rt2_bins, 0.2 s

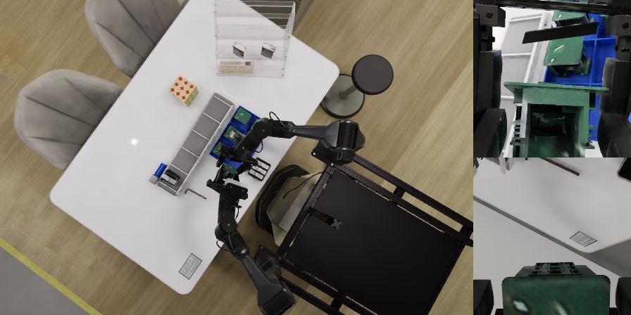R 358 34 198, 11 82 -56, -88 -18 -45, 68. L 344 60 213, 43 -67 -61, -89 -18 -42, 50. Camera 326 31 1187, 3 -4 -100, -83 -56 0

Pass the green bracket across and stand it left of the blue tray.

0 128 129 128 128 128 127 57 128 127 128 128 128 128 155
